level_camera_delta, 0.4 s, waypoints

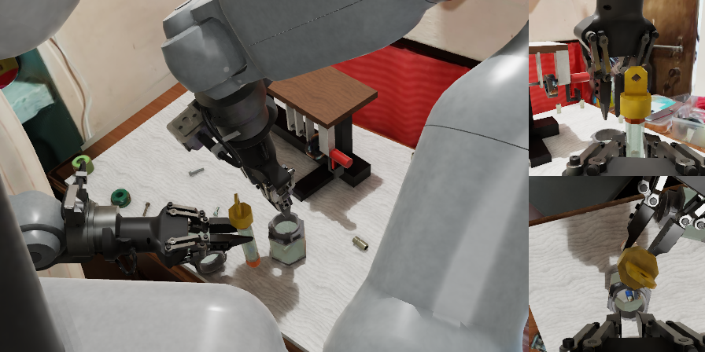R -45 601 539, 16 98 11, -61 1 80, 19. L -99 609 506, 98 19 8, 8 0 -100, 20. Camera 736, -8 70 71, 99 12 0

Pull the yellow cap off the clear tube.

R483459487484533543501 L500500500500500500487
